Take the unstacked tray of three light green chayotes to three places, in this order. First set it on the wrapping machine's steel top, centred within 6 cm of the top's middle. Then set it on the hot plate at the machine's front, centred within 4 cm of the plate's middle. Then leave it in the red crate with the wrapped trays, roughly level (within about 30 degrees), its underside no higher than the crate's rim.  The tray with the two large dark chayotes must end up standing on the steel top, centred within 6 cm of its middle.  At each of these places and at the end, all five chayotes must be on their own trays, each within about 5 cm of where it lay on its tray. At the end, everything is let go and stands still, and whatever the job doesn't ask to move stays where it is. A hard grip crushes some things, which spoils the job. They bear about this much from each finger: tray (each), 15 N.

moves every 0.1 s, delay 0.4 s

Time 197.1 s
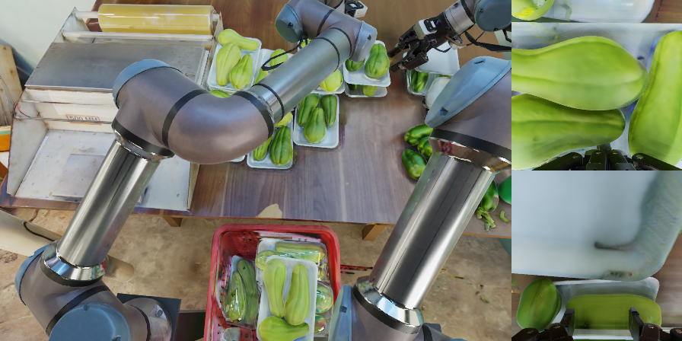C564 R600669431440580506490500400061 L558667432531595509505489599000

R500504499 L500504500
R500503499 L500503500
R500502500 L500503500
L500503500
L500502500
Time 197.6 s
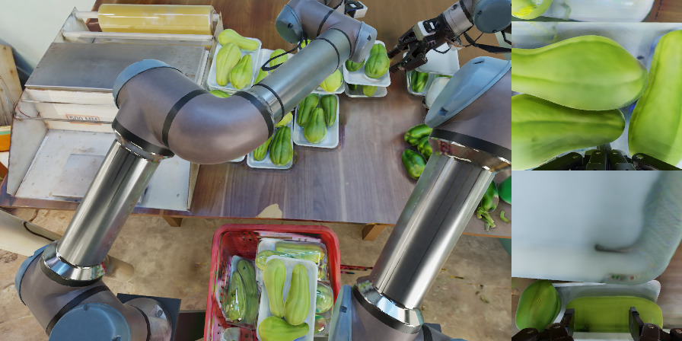C564 R600670431440580506490500400061 L559667432532594509505489599000

hold
hold
hold
hold
hold
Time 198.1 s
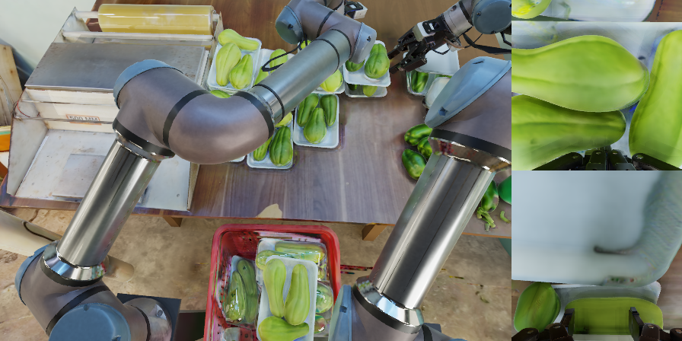C564 R600671431440580506490499401061 L559668432531594509505489599000

L500500500
L500501500
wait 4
L500501500
L500502500
L500502500
hold
hold
hold
R498500500 L501500500
R496500500
R495500500 L502500500
R494500500 L503499500
R495499500 L503499499
R496498500 L503499499
R496498500 L502499499
R496498500 L502499500
